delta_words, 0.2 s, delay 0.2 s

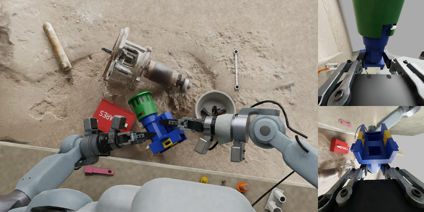R 17 1069 180, -92 37 15, -39 -91 -12, 34. L -9 1085 146, 91 -40 11, -39 -91 -12, 44. Camera 1551, 0 98 21, 100 0 0

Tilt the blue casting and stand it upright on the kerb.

R right 0 close 34 L right 0 tipaway 0 open 22
